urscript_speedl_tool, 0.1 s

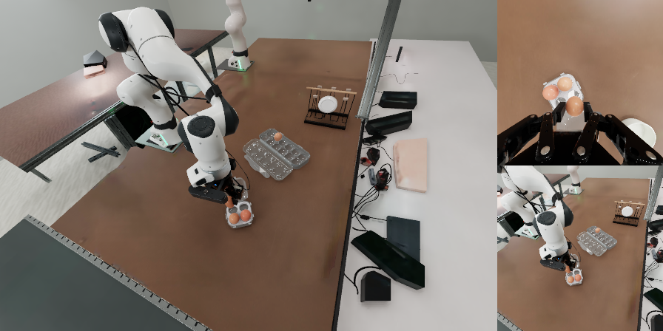R -147 656 393, 0 100 0, -95 0 31, 40. Camera 752, -8 76 65, 99 11 0

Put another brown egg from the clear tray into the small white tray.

speedl(in_tool([0.002, -0.001, 0.045, 0.00, 0.00, 0.00]), a=5)
rq_move(254)
